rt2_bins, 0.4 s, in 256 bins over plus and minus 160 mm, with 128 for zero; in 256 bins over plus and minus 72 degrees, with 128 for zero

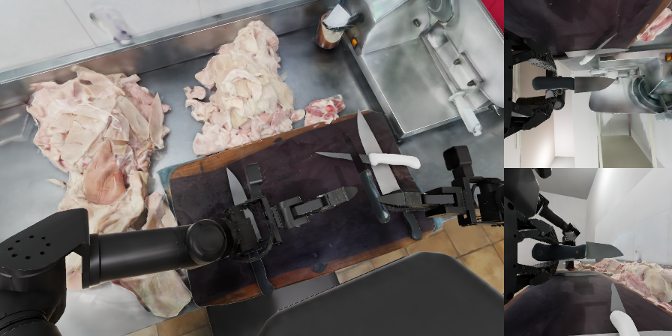R 220 -245 157, 31 95 1, 5 0 -100, 33. L 255 -197 163, 1 -100 -4, -7 -4 100, 56. Camera 169 56 807, 31 -10 -95, -31 -95 0

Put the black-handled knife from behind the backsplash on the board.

0 128 128 128 128 128 128 255 128 125 127 125 129 127 105
